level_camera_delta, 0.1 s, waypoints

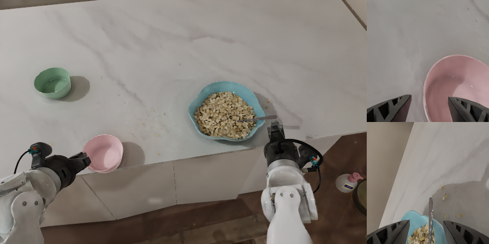R 260 663 406, 13 30 95, 35 88 -33, 29. L -284 671 312, 6 71 70, 94 -29 21, 32. Camera 747, 0 84 54, 100 0 0

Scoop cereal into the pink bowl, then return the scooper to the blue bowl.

R500500501500499500499 L498502500500500501501
